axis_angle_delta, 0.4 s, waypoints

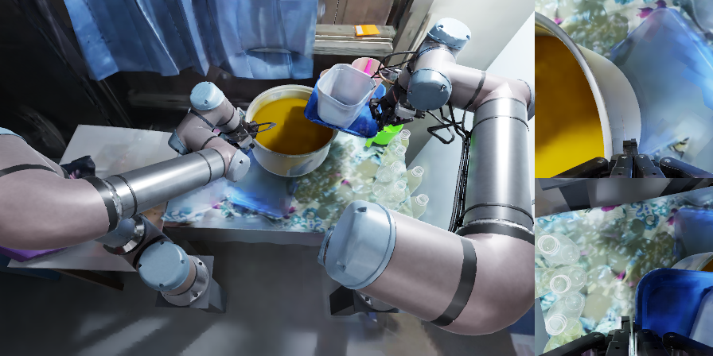R 402 -286 298, 5 15 -99, 30 94 16, 5. L 430 108 163, 20 -30 -93, -54 76 -36, 0. Camera -163 18 969, 50 3 -87, 2 -100 -2

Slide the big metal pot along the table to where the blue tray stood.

right gripper: 0.0
left position: 2.1 -3.2 0.9; rotation: -0.66 -0.54 -0.52 1.2; gripper: 0.0
